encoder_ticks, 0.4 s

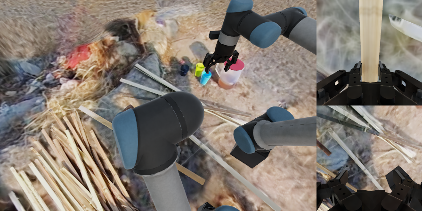R joints -204 -117 117 -90 -89 17, 331 -247 495, 1 2 -100, -66 -75 -2, 85. L joints -202 -51 116 -159 -97 -30, 550 135 99, 2 -14 -99, 13 -98 14, 29. Camera 157 405 1042, 38 -47 -80, -78 -63 0
-277,720,3378,1024,1036,2240,85,-255,1472,3363,240,943,1703,29

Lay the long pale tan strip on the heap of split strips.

-277,720,3378,1024,1036,2240,85,-230,1316,3345,417,941,1728,0
